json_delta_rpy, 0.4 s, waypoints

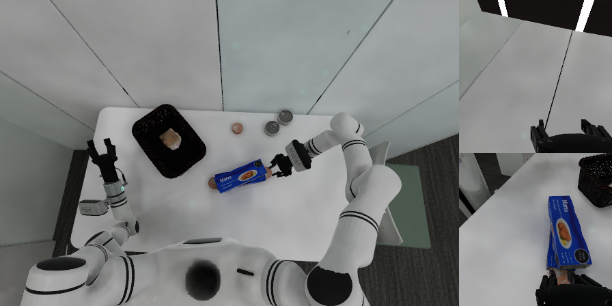R 304 -217 86, -24 53 -82, 91 41 0, 20. L 342 382 269, 83 18 52, -1 -94 34, 62. Camera 122 -55 958, 28 2 -96, 3 -100 -1

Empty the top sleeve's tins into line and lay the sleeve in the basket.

{"right": {"position": {"x": -7.3, "y": 18.6, "z": -28.5}, "rotation": {"roll": 0.0, "pitch": 0.1, "yaw": -0.3}, "grip": 0.30}}
